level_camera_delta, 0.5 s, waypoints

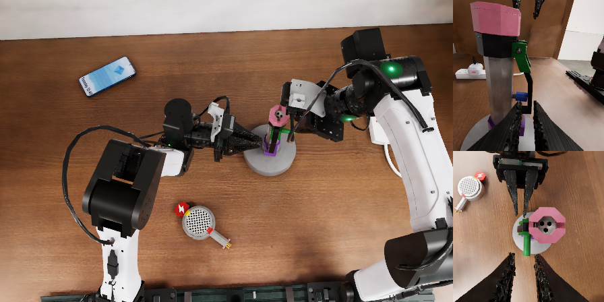R 140 664 309, -52 85 9, 15 -2 99, 19. L 58 763 310, 99 0 -15, -15 -7 -99, 15. Camera 906, -1 94 35, 100 1 0

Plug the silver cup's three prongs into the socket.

R508500499499500498499 L493495499501502500499
